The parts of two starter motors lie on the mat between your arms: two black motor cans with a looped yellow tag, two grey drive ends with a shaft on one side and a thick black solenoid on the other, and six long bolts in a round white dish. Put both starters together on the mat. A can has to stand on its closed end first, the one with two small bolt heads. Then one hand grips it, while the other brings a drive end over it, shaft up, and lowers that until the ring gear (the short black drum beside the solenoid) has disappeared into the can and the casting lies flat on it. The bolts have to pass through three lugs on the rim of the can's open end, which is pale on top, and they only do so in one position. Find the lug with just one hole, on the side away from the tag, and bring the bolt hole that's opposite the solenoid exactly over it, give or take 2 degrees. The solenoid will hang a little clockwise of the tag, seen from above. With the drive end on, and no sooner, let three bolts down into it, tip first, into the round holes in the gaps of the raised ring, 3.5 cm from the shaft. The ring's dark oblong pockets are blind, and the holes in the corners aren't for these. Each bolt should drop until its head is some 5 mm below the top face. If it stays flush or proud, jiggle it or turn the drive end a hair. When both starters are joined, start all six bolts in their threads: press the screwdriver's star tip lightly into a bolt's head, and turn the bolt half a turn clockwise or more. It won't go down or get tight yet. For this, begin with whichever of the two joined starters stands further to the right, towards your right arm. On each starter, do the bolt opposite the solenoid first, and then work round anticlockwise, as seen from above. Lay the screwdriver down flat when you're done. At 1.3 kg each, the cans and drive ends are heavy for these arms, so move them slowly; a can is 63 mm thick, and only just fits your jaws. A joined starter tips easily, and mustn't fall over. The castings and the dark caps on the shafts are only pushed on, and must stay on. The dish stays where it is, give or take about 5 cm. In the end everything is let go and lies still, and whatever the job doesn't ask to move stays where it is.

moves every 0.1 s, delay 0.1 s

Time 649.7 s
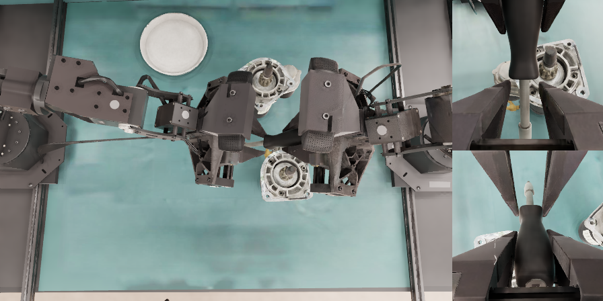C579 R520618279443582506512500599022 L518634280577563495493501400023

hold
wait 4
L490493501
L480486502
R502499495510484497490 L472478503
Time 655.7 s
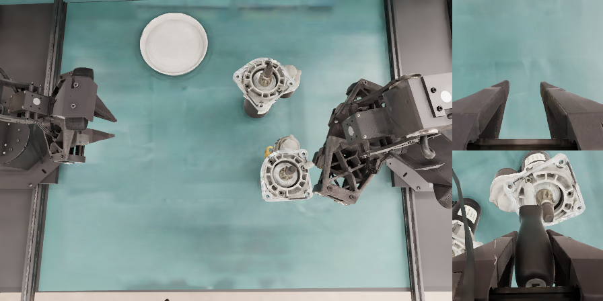C579 R541624272494600501461499408022 L450662293553585503502502400024

R499502499
R499502499
R498503499
R499505499500500499490
R499505499
R499505499500500498490
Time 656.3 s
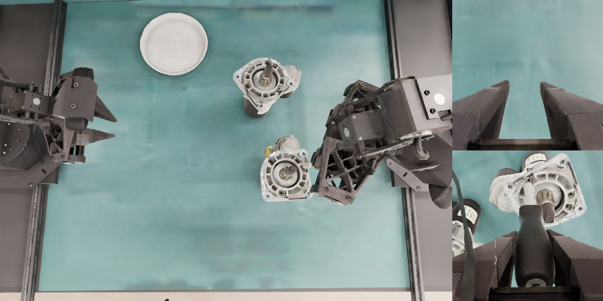C579 R541625272494600501461499408022 L450662293553585503502502400024

R500504500500512498490
R501502500500523498490
R501501500499530499490
R501501500499531499490
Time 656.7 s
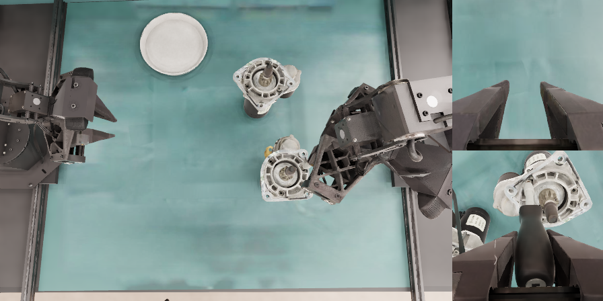C579 R540626271496600502445499416022 L450662293553585503502502400024

R499501500499531500490
R497500499498531501490
R497500499499508501490
R498500499500485501490
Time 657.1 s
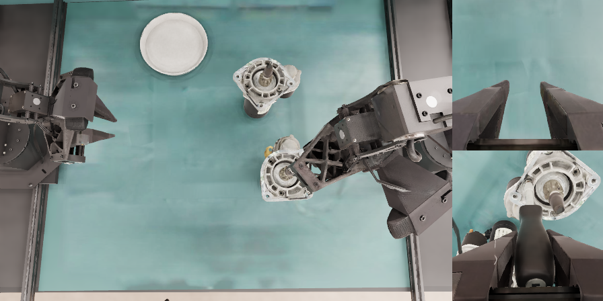C579 R539626270496600502419498441022 L450662293553585503502502400024

R500500499501461500490
R502500499502447500490
R500502499501463499490
R499505499501484498490
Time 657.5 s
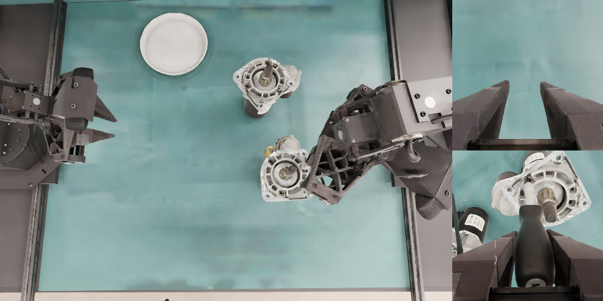C579 R540627271495600501454499411022 L450662293553585503502502400024

R499504499501497498490
hold
hold
hold
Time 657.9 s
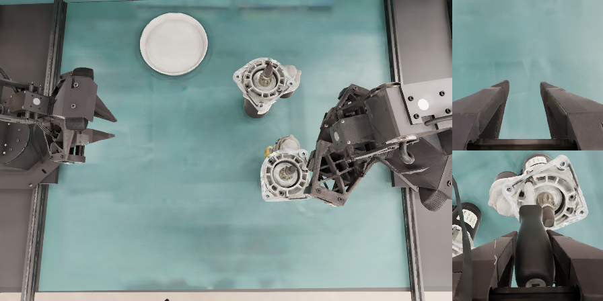C579 R540627271497600502461500408022 L450662293553585503502502400024

hold
R502494501500500502490
R505487501499500504490
R507482502499500506490
R509477502498500508490
R507473501498500506490
R505470500499500504490
R501466507499502503490
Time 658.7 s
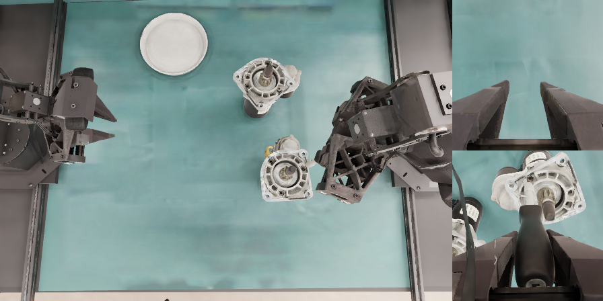C579 R542622272492600501461498408022 L450662293553585503502502400024

R498464513499504503490
R490477537500512502490
R483491557500519500490
R479500572500524500490
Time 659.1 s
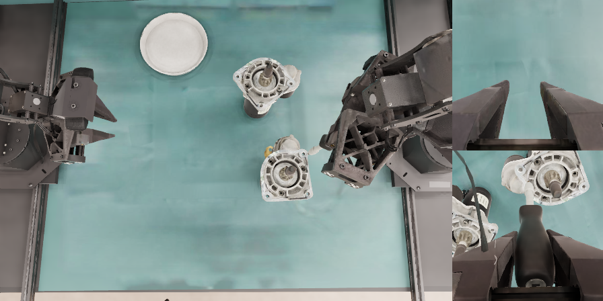C579 R540614278492600502454498411022 L450662293553585503502502400024

R479502576501525500490
R481504567500522501490
R482506559499519501490
R487512536499512501490
